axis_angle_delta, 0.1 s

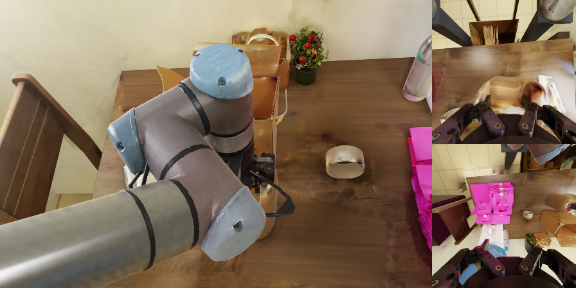R 378 -373 431, 48 1 -88, 1 100 2, 87. L 370 69 160, 3 0 -100, 4 100 1, 76. Camera 4 9 814, 57 13 -81, 8 -99 -10

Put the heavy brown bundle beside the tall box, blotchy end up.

right gripper: 8.7
left position: 0.0 0.0 -0.4; rotation: -0.95 0.30 -0.02 0.1; gripper: 8.8
